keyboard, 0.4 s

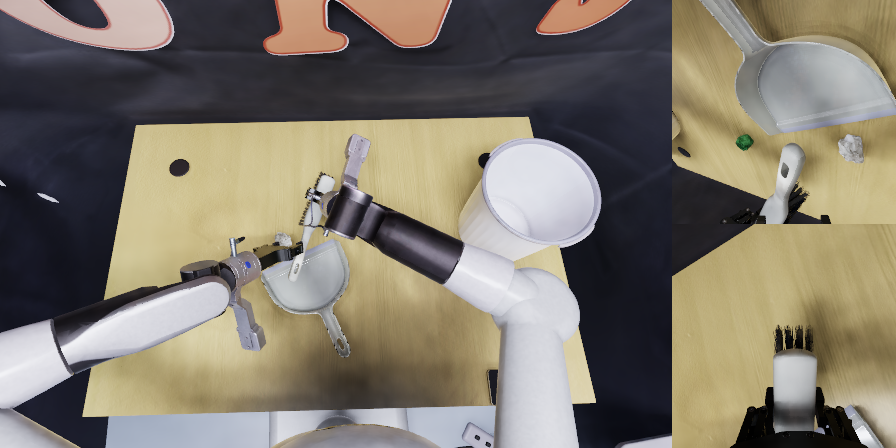R -35 826 372, -22 84 49, 89 38 -25, 36. L -107 799 242, 40 77 50, -91 40 12, 53. Camera 982, 0 94 35, 100 0 0

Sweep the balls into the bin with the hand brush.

R> x36 L> d8 r1 s5 i3 e9 j2 x1
